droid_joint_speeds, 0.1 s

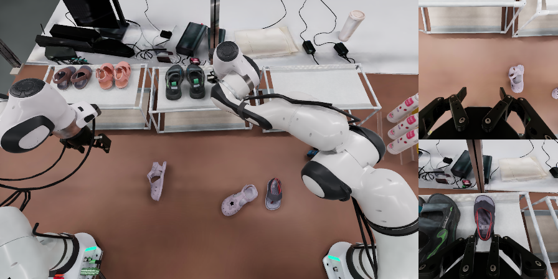R joints 43 53 -10 -55 -10 128 41, 715 -28 203, 45 1 -89, 6 -100 3, 33. L joints -49 -40 32 -155 22 117 -35, 335 438 253, 0 0 -100, 4 -100 0, 83. Camera 6 6 1012, 46 2 -89, 3 -100 0

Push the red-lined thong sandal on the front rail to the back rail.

[0.04, -0.04, -0.06, -0.09, 0.02, 0.08, 0.00, 0.61, 0.00, 0.00, 0.00, 0.00, 0.00, 0.00, 0.00, 0.02]
